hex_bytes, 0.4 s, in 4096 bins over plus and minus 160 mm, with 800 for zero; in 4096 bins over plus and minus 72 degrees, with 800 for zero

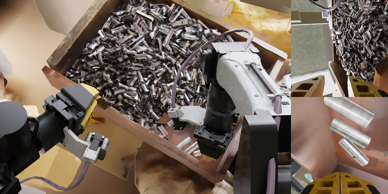R 146 685 144, -2 86 -51, 50 45 74, 0. L -102 552 220, 63 34 70, -23 94 -25, 27. Camera 702, 0 93 37, 100 0 0

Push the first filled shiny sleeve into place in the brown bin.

808808803800801802FFF800800800800800800B73
